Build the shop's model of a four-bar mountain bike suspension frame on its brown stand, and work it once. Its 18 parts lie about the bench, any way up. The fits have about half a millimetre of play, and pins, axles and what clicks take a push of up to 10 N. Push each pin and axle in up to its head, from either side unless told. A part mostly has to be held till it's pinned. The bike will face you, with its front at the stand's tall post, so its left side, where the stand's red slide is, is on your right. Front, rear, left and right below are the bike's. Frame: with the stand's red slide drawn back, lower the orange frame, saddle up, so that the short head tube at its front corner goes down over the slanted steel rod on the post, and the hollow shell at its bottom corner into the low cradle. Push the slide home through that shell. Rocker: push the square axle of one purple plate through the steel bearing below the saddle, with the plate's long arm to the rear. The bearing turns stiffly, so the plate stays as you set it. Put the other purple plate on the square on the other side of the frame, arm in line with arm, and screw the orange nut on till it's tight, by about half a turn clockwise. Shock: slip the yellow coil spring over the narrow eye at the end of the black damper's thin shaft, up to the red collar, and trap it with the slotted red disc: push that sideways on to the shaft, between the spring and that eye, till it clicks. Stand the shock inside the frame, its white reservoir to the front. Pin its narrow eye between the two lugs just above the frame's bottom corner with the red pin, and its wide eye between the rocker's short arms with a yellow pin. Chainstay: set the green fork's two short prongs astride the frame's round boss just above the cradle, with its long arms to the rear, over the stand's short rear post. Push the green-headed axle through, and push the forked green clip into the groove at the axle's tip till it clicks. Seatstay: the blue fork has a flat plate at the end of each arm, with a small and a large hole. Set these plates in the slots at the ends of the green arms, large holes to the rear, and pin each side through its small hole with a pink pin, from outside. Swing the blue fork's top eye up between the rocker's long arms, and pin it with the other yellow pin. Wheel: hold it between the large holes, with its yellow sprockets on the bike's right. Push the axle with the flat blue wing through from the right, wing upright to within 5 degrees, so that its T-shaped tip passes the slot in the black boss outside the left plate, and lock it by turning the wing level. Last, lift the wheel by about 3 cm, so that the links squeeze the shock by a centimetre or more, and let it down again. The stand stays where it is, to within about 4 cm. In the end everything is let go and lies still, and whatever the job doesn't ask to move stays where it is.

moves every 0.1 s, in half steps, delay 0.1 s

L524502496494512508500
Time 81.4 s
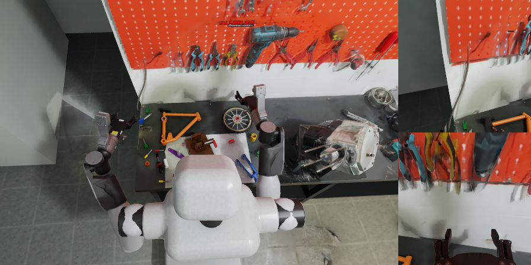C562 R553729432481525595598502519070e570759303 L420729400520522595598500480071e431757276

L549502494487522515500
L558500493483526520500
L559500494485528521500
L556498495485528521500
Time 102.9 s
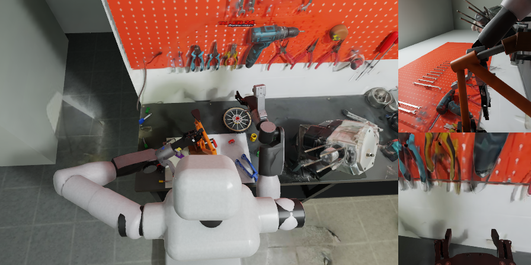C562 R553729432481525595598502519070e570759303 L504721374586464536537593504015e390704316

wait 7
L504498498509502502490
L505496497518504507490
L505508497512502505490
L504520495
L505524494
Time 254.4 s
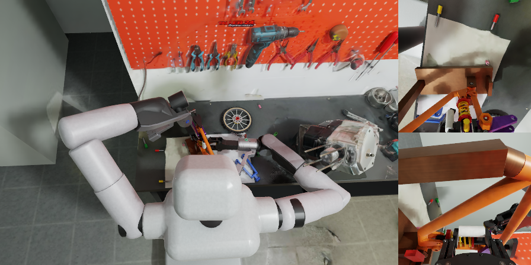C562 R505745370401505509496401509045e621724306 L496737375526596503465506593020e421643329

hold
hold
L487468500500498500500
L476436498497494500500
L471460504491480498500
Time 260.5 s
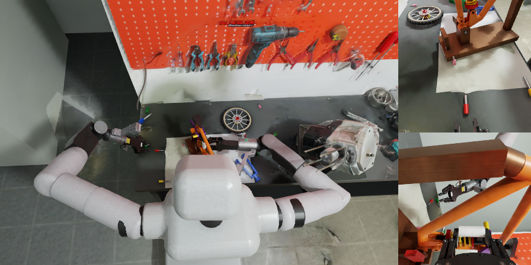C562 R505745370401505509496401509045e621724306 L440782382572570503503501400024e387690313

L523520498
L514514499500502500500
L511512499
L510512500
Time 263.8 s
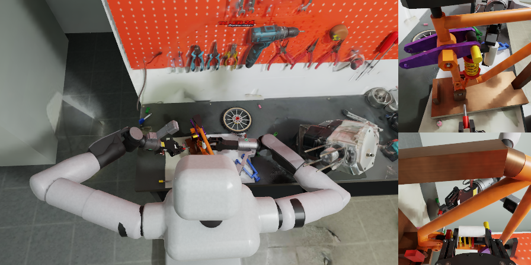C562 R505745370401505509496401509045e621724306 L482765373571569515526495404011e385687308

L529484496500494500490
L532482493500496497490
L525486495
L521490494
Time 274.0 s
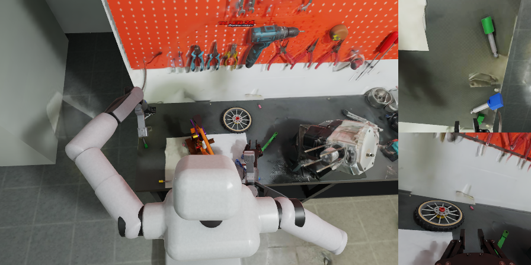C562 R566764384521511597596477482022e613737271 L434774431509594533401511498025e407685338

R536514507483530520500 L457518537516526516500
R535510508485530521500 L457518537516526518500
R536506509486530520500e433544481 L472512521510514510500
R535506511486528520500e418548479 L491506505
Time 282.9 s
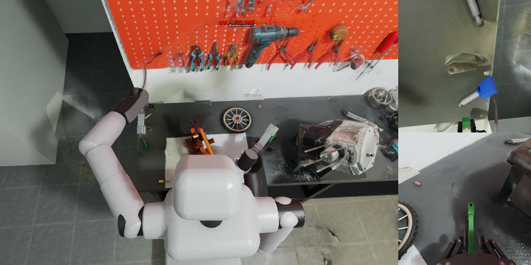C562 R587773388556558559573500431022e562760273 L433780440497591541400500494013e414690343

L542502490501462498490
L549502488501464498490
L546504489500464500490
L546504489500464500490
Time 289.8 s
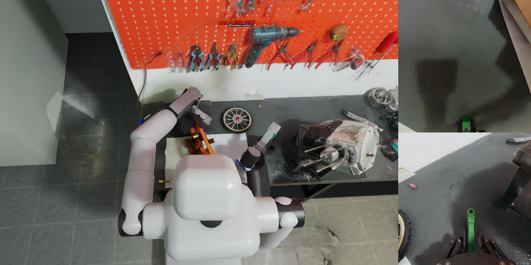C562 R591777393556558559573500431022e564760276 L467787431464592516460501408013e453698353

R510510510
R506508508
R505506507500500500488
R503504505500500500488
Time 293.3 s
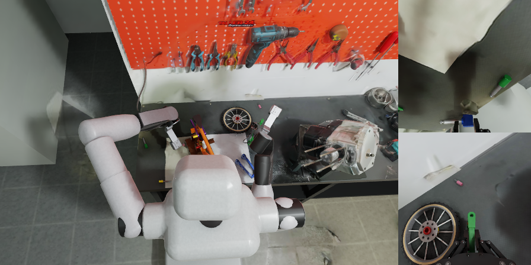C562 R574768409518571568584525452009e563761293 L437776409458585532426489433027e417672343

R481492510501492508492 L490502455499514494500e439510460
R463492511500486516492 L500508440497518487500
R460490514499486520492e522496518 L496510427496520486500
R475492511500492513492e538494513 L494502456501512493500e447516454
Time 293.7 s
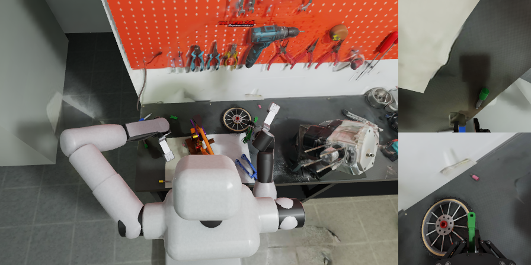C562 R567767411503572569585534460009e566760296 L435778398468588535418492444027e405672334

R482492509499492507492 L493500455501512493500e441526443
R462494508500486516492 L496500439500518484500
R455492510499486520492e528494513 L490500427498520483500
R474494507498492512492e542492509 L492496457500510490500
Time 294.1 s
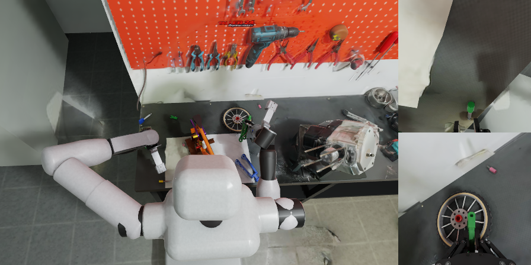C562 R558767413486572568583546468009e571759298 L434778385482590539410500457027e392676320

R471492507500490513492 L496496486e476532467
R441490508498482524492 L497496503e486534483
R462492508499488517492e533490514
R460490511499490520492e543488514
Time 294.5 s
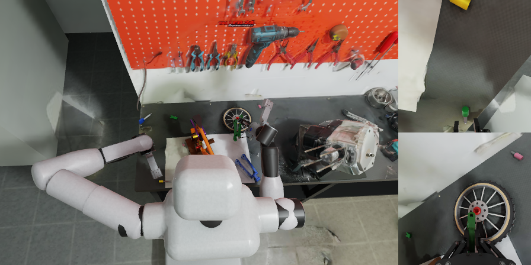C562 R549765414471570565579556474009e575758301 L434778383484591539410502457027e388680313

R445494509496482523492 L497498503
R460494508497488516492 L497498503
R460492511498490519492e524488518 Le495514496
R436490512497486529492e525486523 Le497514495
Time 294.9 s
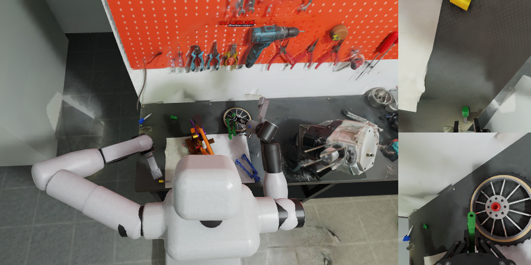C562 R539764415453565560571568480009e580756304 L433778383483590540409502458027e387680313

R464498509497490516492
R459496512496492517492
R438490516494488526492
R449492512496490520492e502492523
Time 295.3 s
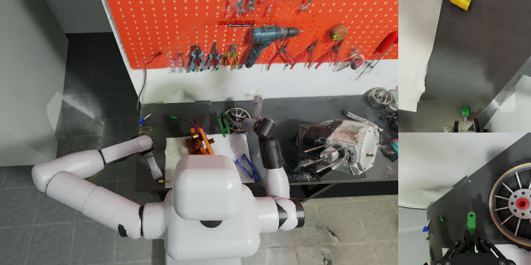C562 R531764417441560554562576482009e581755307 L434778383484590539409502458027e387682313

R450492513498492522492e505492519
R440496516494492526492
R451498512495494522492
R443496510496494523492
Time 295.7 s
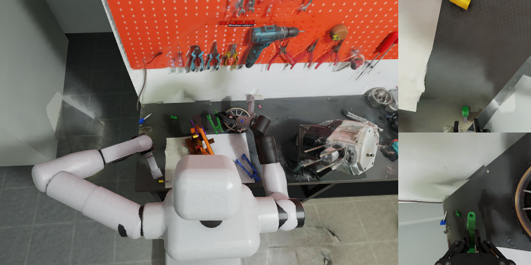C562 R518764420428550548548586483009e579754312 L433778383483590539410502457027e387682313

R431500511494494529492
R442502507494494523492e487496515
R445508501495498522492e491500505
R442512498495500525492
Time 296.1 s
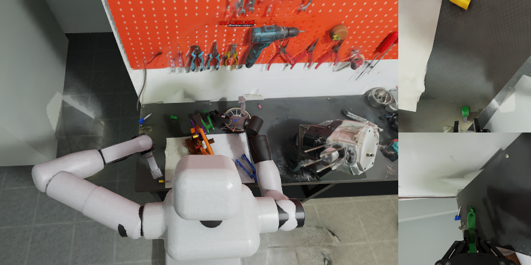C562 R508764421419539544533592481009e575754314 L433778383483590539410502457027e387682313

R441518490494498523492
R454518483496500517492
R467516480497502513492
R473516480497500513492e502506481
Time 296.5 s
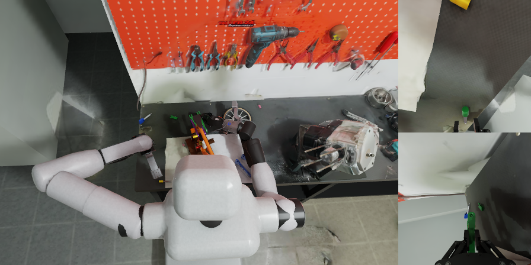C562 R498768419414527544519596477009e571756311 L433778383483590539410502457027e387682313

R477512484498500509492e509504486
R486516486499500504492
R488508490501502506492
R488506490498502506492
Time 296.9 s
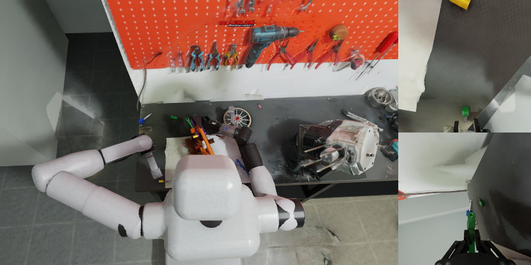C562 R495771417413523545513596477009e571757309 L433778383483590539410502457027e387682313

R485504490498500506492
R485502490e505500497
R486504491501500506492e507500495
R494504495
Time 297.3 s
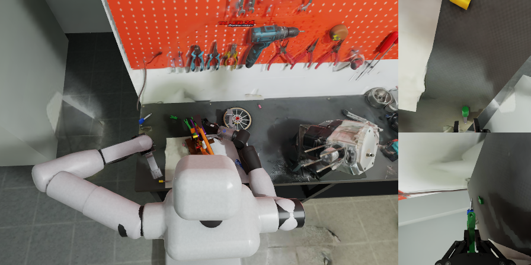C562 R492772415413520545510597476009e571757307 L433778383483590539410502457027e387682313

hold
hold
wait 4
L496514507
L494528513
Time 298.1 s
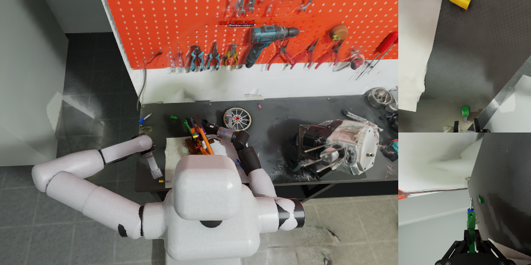C562 R492772415413519545509597476009e571757307 L433779384483590540410502457027e387682313

L495532512
L496526507
L498518506
L499514504
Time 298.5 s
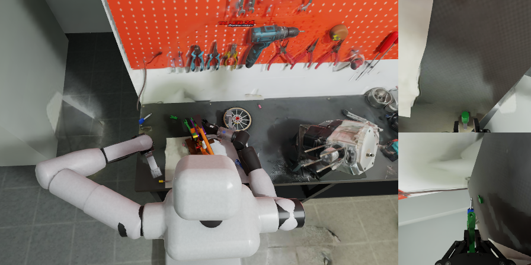C562 R492772415413519545509597476009e571757307 L432783386483590539410502457027e388683315

L499514504e502516504
L499516504e502518504
L499516504
L499512504
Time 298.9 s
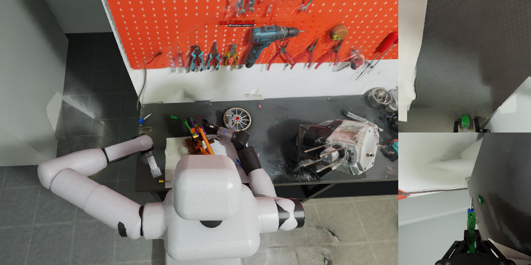C562 R492772415413519545509597476009e571757307 L431786387483590539410502457027e388685316

L502508504500500500487
L503506503500500500487
L504504501500500500477
L503502500500502500484
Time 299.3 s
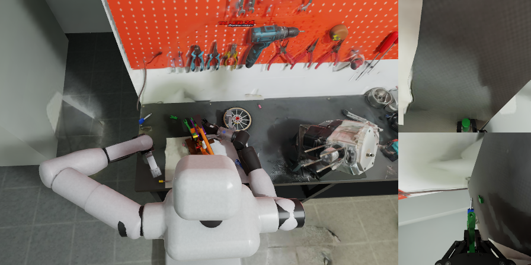C562 R492772415413519545509597476009e571757307 L431787388483590539410501457014e389686317

L503502500500502500487
L503500500500500500487
L503500500500500500487
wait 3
L504472498
L504442498500502500490
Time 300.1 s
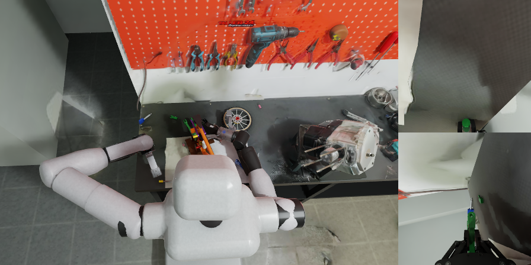C562 R492772415413519545509597476009e571757307 L431786387482591539410500457014e388685316

L522440502502518494490
L537454499502532491490
L539466493499534492490
L539470493499536492490
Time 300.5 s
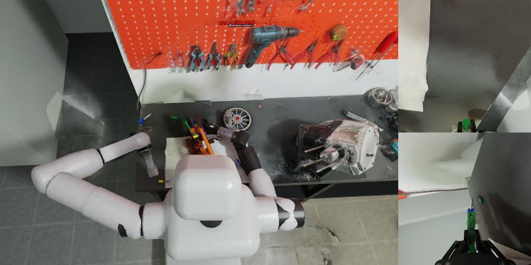C562 R492772415413519545509597476009e571757307 L436777386492591540404504472014e386683311

L538474495500536490490
L539476493500534490490
L539478493499534492490
L539480493499536492490
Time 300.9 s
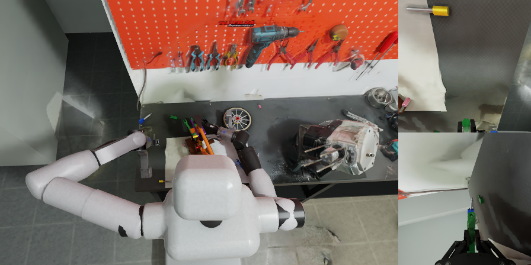C562 R492772415413519545509597476009e571757307 L446772384511591539401511503014e385682307

L538482495502534491490e496510492
L536482494502532491490e497510495
L539486491498534490490
L538488492499534492490
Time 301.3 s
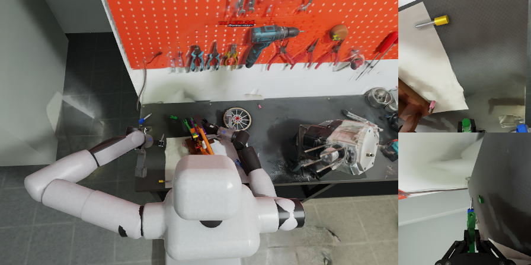C562 R492772415413519545509597476009e571757307 L454769383525590535405517525014e384682306

L538486495501534493490
L539488493498536493490
L539488493499536492490
L538488495499534492490
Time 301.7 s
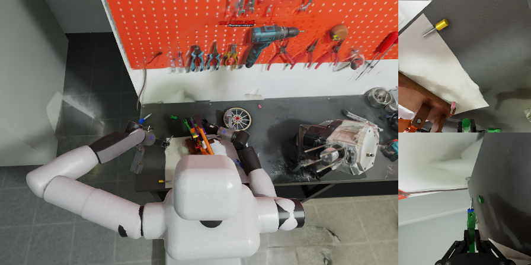C562 R492772415413519545509597476009e571757307 L463766381541588525418523553014e386681310

L538492492498534493490
L539492493499536492490
L540494492499536492490e517506532
L540496492498534493490e519506537
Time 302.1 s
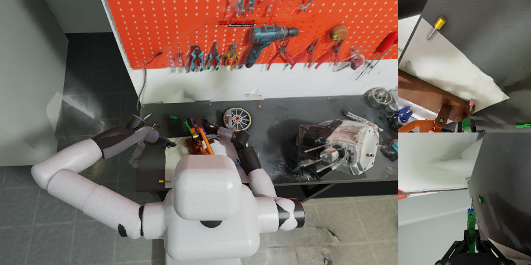C562 R492772415413519545509597476009e571757307 L471764379551585512437528572014e389680316

L525498495498520496490
L521500497499518494490
L525500495499522494490
L524502494498520496490
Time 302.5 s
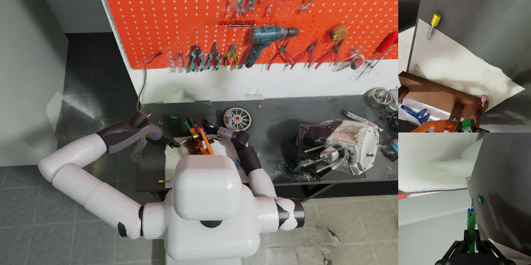C562 R492772415413519545509597476009e571757307 L476764378555584503449530580014e391681320

L513502497500512497490
L510504498498510499490
L512504495498512499490
L515504497500512497490
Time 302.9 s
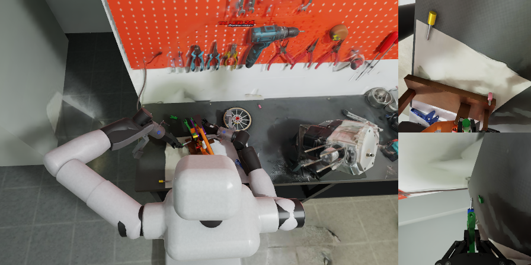C562 R492772415413519545509597476009e571757307 L479764377557582496459532586014e394680325

L514504496498512496490
L514504496500514497490
L511504496500510497490
L505502497
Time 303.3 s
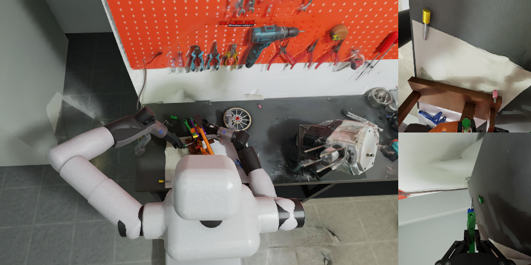C562 R492772415413519545509597476009e571757307 L482764377558581492468533589014e396680327

hold
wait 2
R501500498
R501498498498502499492
R504500498
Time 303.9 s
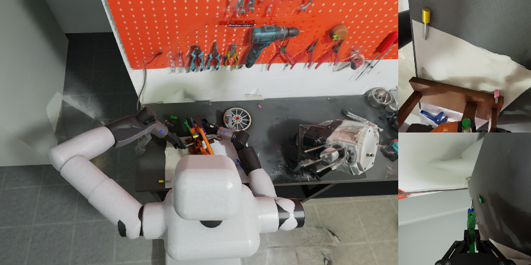C562 R492772415413520545509597476009e571758307 L482765376558581491468533589014e397680328

R506502499
R506502499497504500492
R507502498
R506504492e514500493
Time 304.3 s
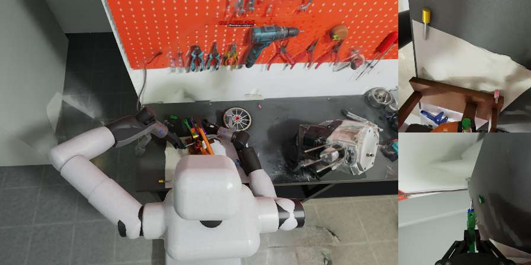C562 R493771414414520546509596475009e572758306 L482765376558581491468533589014e397680328

R506506489496500499492e516500493
R507508485494500498492
R507506485494500498492
R507506485
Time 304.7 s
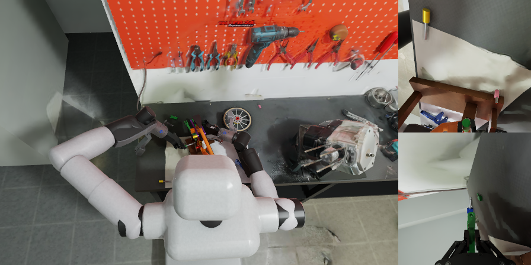C562 R493772412414521546509596473009e573758304 L482765376558581491468533589014e397680328

R509506486497502497492
R509508486494502498492
R507506485494500498492
R505504491
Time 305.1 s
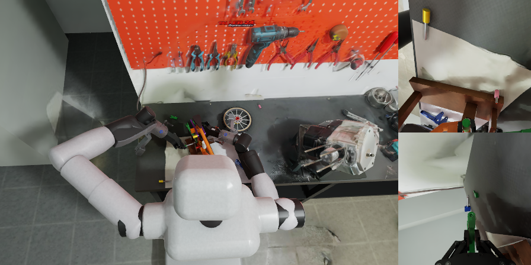C562 R495772409414524545511595469009e574758302 L482765376558581491468533589014e397680328

R503504497
R503504500
R503504500
R503504500
R503504500
R503504500
R503504500
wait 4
L502500501500502503490
L503500503499502504490
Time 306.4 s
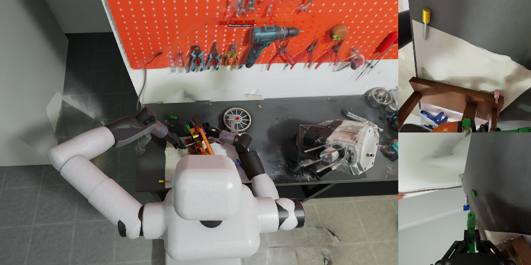C562 R495773409414525545511594469009e575758301 L482765376558581491468533589014e397680328

L505500504
L505498504
L506498502
L506498502
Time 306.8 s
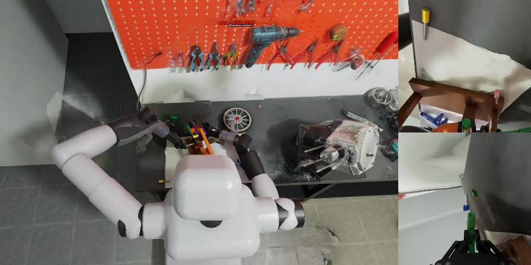C562 R495773409414525545511594469009e575758301 L483765377557582490468533589014e398680329

L505498504
L505500504
L506500502
L506498502
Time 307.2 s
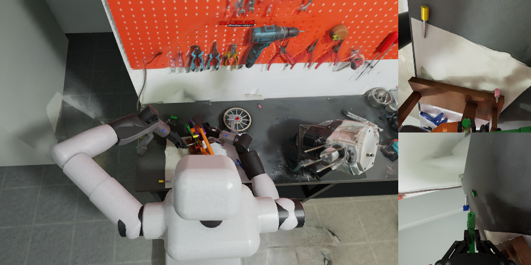C562 R495773409414525545511594469009e575758301 L484765377557582490468533589014e399680330

L506498502
L506500502
L506500502
L506500502
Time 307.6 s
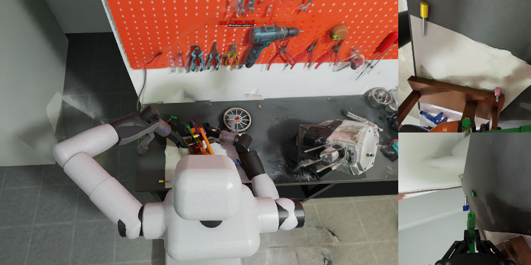C562 R495773409414525545511594469009e575758301 L485765377557582490468533589014e399680331

L510500503
L512500505
L513500503
L513500503
